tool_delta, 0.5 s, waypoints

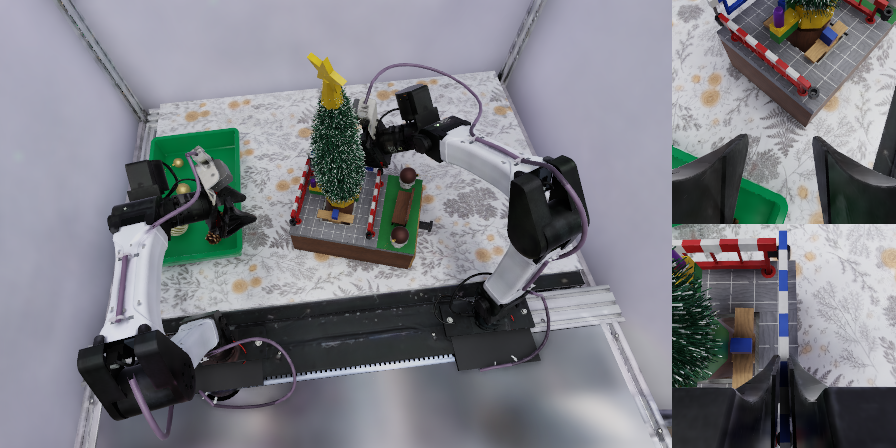R 34 718 542, -85 50 17, 20 1 98, 7. L -204 675 390, 80 38 46, 50 -1 -87, 53. Camera 881, -2 89 46, 100 2 0

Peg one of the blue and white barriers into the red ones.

R490501506500499501493 L500500500499500499501
